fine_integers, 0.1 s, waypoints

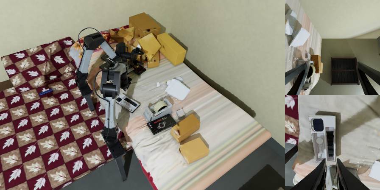R 260 33 174, 7 6 -100, 94 34 9, 22. L 492 176 265, 67 -74 -2, 2 -1 100, 98. Camera -81 -777 1150, 33 55 -77, 86 -52 0
26021,3331,17380,17899,25453,1361,2151,49162,17563,26549,15088,5873,5623,9782

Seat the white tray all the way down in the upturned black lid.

done
